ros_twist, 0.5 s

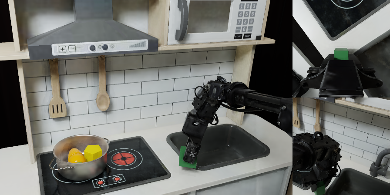R 281 -7 51, 14 20 -97, 80 -60 -1, 25. Camera -193 332 420, 84 -40 -38, -42 -91 3

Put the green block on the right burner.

twist: {linear: {x: 0.067, y: 0.103, z: 0.011}, angular: {x: 0.01, y: 0.02, z: 0.25}}
gripper: {position: 0.000}
